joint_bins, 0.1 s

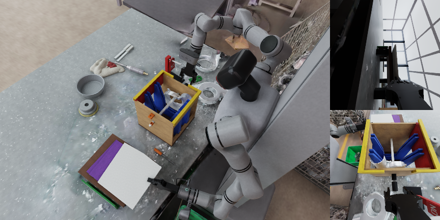R joints 54 75 -109 -95 -94 -95 148, 319 -135 183, 1 26 -97, 100 -5 0, 55. L joints 46 -127 86 49 15 77 -112, 190 388 90, 97 26 0, 0 0 100, 5. Camera -27 595 1090, 31 -46 -83, -83 -56 0

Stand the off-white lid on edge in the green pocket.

128 128 128 128 128 128 128 218 141 128 132 150 131 117 121 0
